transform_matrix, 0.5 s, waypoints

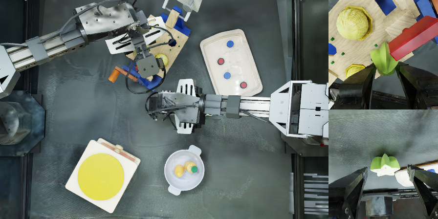R 44 -121 36, -2 -49 -87, 100 -5 1, 62. L 226 64 103, 2 -1 -100, -38 92 -2, 26. Camera -7 -7 856, 6 0 -100, 0 -100 0
right matrix: 0.050 0.999 -0.020 0.044 0.871 -0.054 -0.488 -0.121 -0.488 0.007 -0.873 0.036; gripper: 0.062
left matrix: -0.924 -0.382 0.017 0.226 -0.382 0.924 -0.013 0.064 -0.011 -0.018 -1.000 0.103; gripper: 0.026

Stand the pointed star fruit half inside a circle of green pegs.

right matrix: 0.036 0.999 -0.019 0.042 0.862 -0.041 -0.505 -0.125 -0.505 0.002 -0.863 0.026; gripper: 0.063
left matrix: -0.921 -0.388 0.020 0.226 -0.389 0.921 -0.016 0.064 -0.013 -0.023 -1.000 0.103; gripper: 0.036
